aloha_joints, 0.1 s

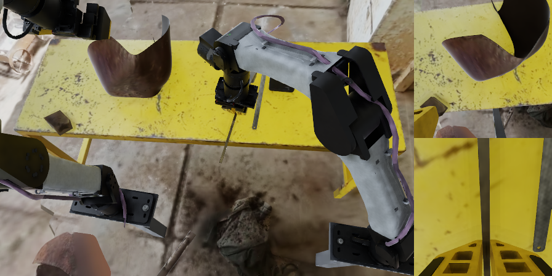R joints 51 134 113 -69 0 58, 286 42 31, 0 0 -100, -13 -99 0, 6. L joints 12 78 97 -84 5 11, 275 355 294, 44 1 -90, 0 -100 -1, 94. Camera -108 -14 699, 41 16 -90, 18 -98 -9
[0.218, 1.360, 1.697, -1.462, 0.093, 0.200, 1.00, 0.889, 2.342, 1.970, -1.199, -0.002, 1.019, 0.06]

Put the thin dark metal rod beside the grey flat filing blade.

[0.218, 1.360, 1.697, -1.462, 0.093, 0.200, 1.00, 0.895, 2.360, 1.937, -1.159, -0.002, 0.997, 0.00]
